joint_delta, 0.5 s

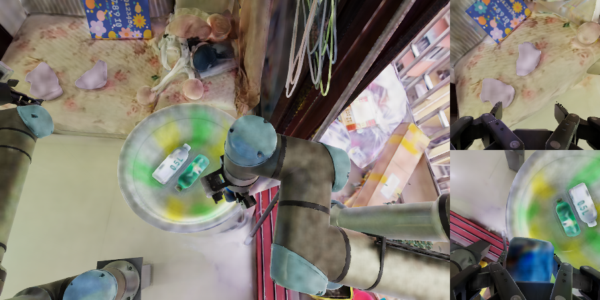R joints -18 -69 -104 -98 90 141, 229 -69 743, 1 0 -100, 93 36 1, 65. L joints 100 -90 104 -140 -97 -128, 589 549 727, 59 -2 -81, -56 -73 -39, 83. Camera 81 4 1362, 39 -9 -92, -9 -99 5

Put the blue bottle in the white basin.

R491318528641526237460 L500500500500500500501
